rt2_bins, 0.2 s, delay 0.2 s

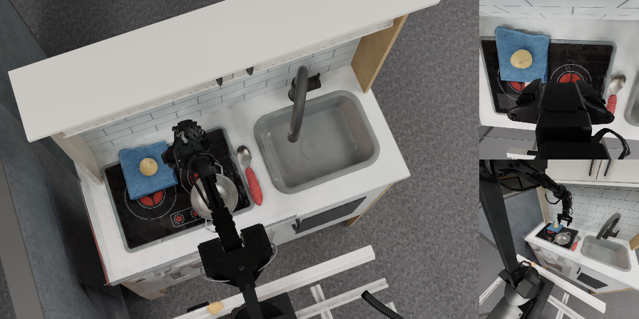R 361 32 149, 3 8 -100, 7 -99 -8, 50. Camera 2 39 1325, 26 -9 -96, -31 -95 0

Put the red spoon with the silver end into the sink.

0 117 108 126 132 129 126 6
